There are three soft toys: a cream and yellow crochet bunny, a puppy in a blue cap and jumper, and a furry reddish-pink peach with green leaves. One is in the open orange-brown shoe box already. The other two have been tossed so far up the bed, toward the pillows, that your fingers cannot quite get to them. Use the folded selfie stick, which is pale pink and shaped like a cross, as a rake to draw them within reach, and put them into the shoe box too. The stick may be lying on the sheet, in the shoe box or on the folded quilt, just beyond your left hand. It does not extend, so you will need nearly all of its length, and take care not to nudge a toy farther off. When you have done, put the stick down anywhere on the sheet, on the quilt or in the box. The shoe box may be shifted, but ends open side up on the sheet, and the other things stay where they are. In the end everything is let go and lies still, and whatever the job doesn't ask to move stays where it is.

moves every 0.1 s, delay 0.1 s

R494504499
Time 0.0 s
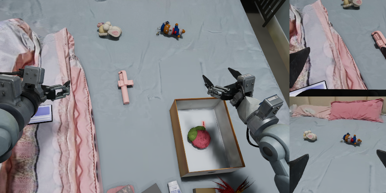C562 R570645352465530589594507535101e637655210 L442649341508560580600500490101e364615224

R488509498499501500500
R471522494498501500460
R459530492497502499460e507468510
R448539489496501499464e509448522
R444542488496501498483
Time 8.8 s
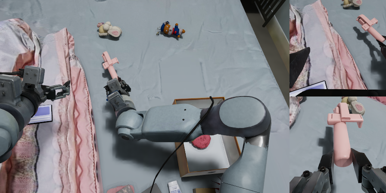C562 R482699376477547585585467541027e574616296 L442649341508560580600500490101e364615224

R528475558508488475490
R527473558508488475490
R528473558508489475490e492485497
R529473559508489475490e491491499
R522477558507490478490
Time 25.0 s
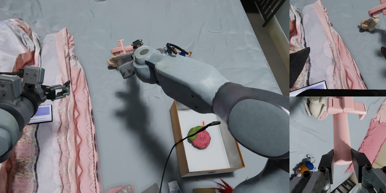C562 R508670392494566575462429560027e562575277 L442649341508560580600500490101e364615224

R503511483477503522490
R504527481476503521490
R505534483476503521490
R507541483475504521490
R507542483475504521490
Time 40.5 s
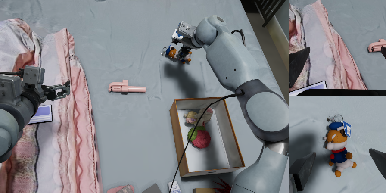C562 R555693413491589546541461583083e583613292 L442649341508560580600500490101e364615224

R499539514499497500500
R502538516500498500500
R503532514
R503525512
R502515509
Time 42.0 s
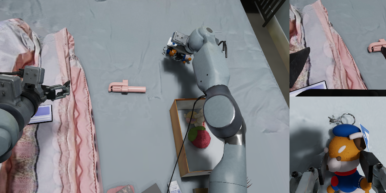C562 R554712422489589545537461584046e568633299 L442649341508560580600500490101e364615224

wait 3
R500495497
R500490495
R499477488
R498466482499499500490
R499463469497497500490
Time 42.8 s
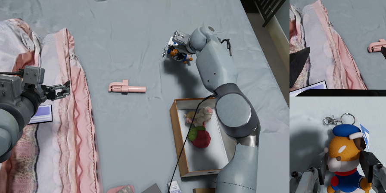C562 R554709419490589545538462584046e573627298 L442649341508560580600500490101e364615224

R498466459496496501490
R501472448494495501490
R502476441493494501490
R502479438492493501490
R503479437492493501490
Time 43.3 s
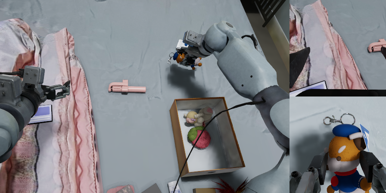C562 R558693398487592536533470589045e594607285 L442649341508560580600500490101e364615224

R503478438492494501490
R504477438492494501490
R504477439493494501490e521477463
R505478439493494501490e519479462
R506479438492494501490
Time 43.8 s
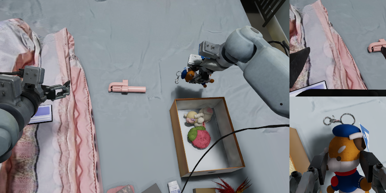C562 R563680363482597519522485596045e610595266 L442649341508560580600500490101e364615224

R506480439492494501490
R505484439493494501490
R505489438493494501490
R506496436492494501490e513493462
R505499436492494501490e510492462
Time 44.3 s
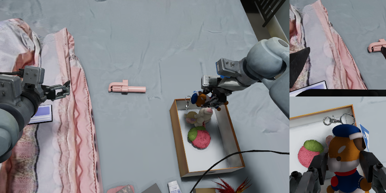C562 R568673334480598504512499599045e620592249 L442649341508560580600500490101e364615224

R507500435492494501490
R507501435492494501490
R504501440493495501490e508500464
R503500446493495501490e503494466
R504500462495496500490
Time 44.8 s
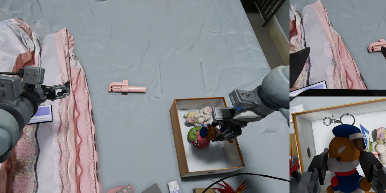C562 R573673299479597486501515599045e627592229 L442649341508560580600500490101e364615224

R502501477497498501490
R501500489e496491491
R500499497e494488495
hold
hold
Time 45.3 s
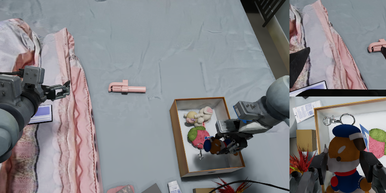C562 R574673291480596481498519598045e627590223 L442649341508560580600500490101e364615224

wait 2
R500507500
R500515500
R499534500e495493506
R499549500500500500490e494492512
R501555496
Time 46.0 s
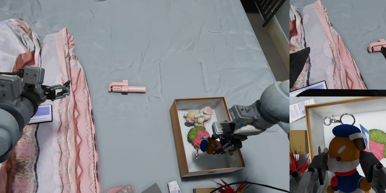C562 R574679292479596483498517599045e626589225 L442649341508560580600500490101e364615224

R500555496
R499545497
R499534497500500501490e501506512
R499520499e499502507
R500512496
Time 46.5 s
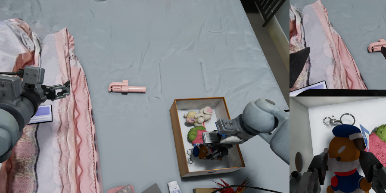C562 R574704292479596484499517599045e626593232 L442649341508560580600500490101e364615224

R500506499499500500522
R500503499499500500522
R500500500500500500517
R500500500500500500505
hold
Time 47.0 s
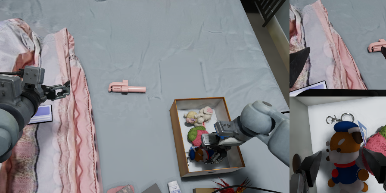C562 R574706291479596483499517598066e626593234 L442649341508560580600500490101e364615224

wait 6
R502496500
R503491501
R504478503
R505467504
R506454506501500499535
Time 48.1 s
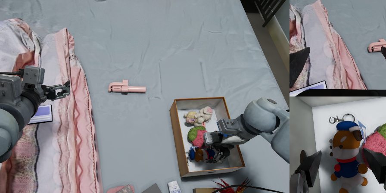C562 R575700291479596482498518598066e625591231 L442649341508560580600500490101e364615224

R505447505501500499535e484472485
R509444509502500500525e480468487
R515445511501500499508
R519452514
R520458517
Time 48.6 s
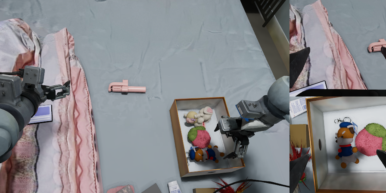C562 R578676294479596481498519598101e619580225 L442649341508560580600500490101e364615224

R517472514e479478503
R512483511e476475505
R509494504
R503499501
hold
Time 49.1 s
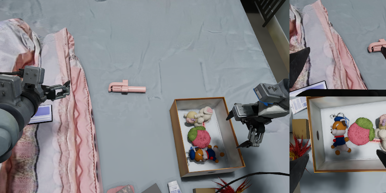C562 R585663299480596483498517599101e612572226 L442649341508560580600500490101e364615224

hold
hold
hold
hold
hold
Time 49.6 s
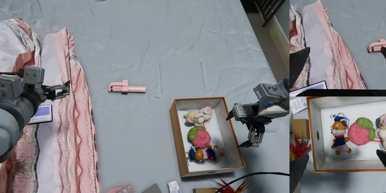C562 R585663299480596483498517598101e612572226 L442649341508560580600500490101e364615224

hold
hold
hold
hold
hold
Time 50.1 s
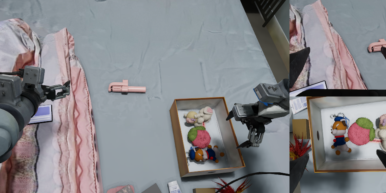C562 R585663299480596483498517598101e612572226 L442649341508560580600500490101e364615224

hold
hold
hold
hold
hold
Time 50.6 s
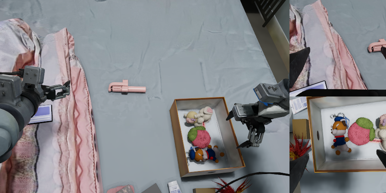C562 R585663299480596483498517598101e612572226 L442649341508560580600500490101e364615224

done
